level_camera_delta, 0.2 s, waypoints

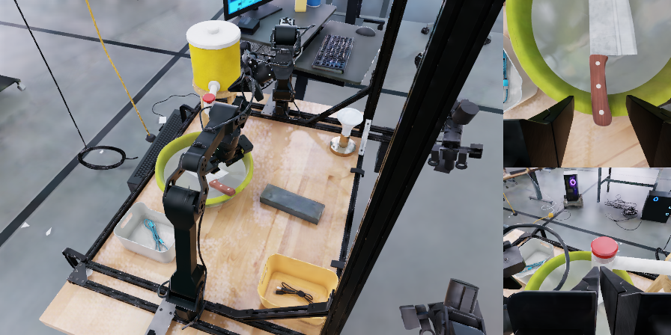R -64 602 905, -88 46 -9, -11 -1 99, 0. L -99 769 734, -21 96 20, 77 4 64, 44. Camera 971, -1 72 69, 100 1 0

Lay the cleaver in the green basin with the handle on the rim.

R500500500500501500500 L500490500499500500501
